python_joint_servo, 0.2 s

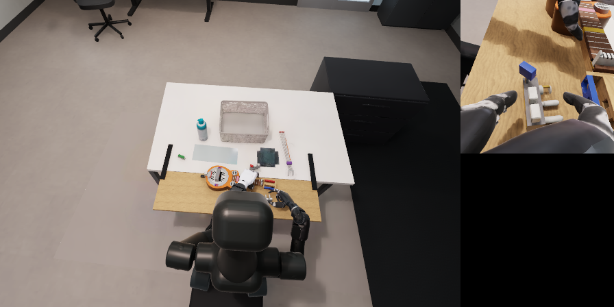R joints -6 -18 -14 -14 -28 4 51, 378 -184 50, 6 87 -50, 100 -1 10, 48, tips -17 87 169, -16 156 178, -33 104 137, -39 104 115, -53 104 115. L joints -30 -15 -20 2 87 11 -44, 460 -97 79, -5 -57 -82, 89 -40 23, 53, tips 42 99 150, 42 174 146, 50 116 106, 63 116 91, 86 113 82. Camera -88 29 1286, 52 3 -86, 8 -100 2
right.servo_j([-0.111, -0.308, -0.245, -0.251, -0.486, 0.065, 0.887])
right.gripper.move(0.048)
right.move_thumb(-0.017, 0.087, 0.169)
right.move_index(-0.016, 0.156, 0.178)
right.move_middle(-0.033, 0.104, 0.137)
right.move_ring(-0.039, 0.104, 0.115)
right.move_little(-0.053, 0.104, 0.115)
left.servo_j([-0.517, -0.264, -0.357, 0.029, 1.518, 0.199, -0.769])
left.gripper.move(0.053)
left.move_thumb(0.042, 0.099, 0.150)
left.move_index(0.042, 0.174, 0.146)
left.move_middle(0.050, 0.116, 0.106)
left.move_ring(0.063, 0.116, 0.091)
left.move_little(0.086, 0.113, 0.082)

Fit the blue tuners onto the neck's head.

right.gripper.move(0.054)
right.move_thumb(-0.017, 0.088, 0.169)
right.move_index(-0.016, 0.155, 0.178)
left.servo_j([-0.520, -0.267, -0.377, 0.057, 1.518, 0.213, -0.743])
left.gripper.move(0.059)
left.move_thumb(0.042, 0.100, 0.150)
left.move_index(0.042, 0.173, 0.146)
